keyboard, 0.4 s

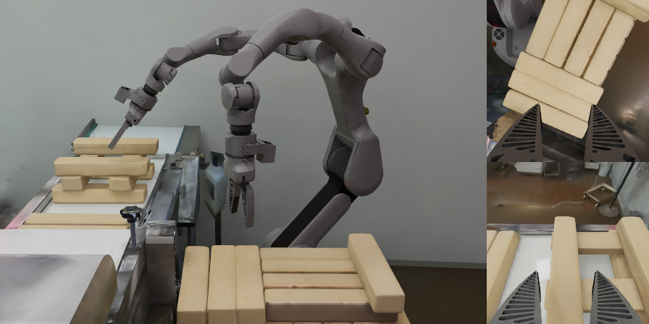R -492 633 1964, -59 81 1, 0 -2 100, 97. L -6 645 1337, 0 100 0, 43 0 -90, 90. Camera 876, 0 34 94, 100 0 0

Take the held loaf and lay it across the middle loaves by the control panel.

R> d26 r16 s1 z2 L> x1
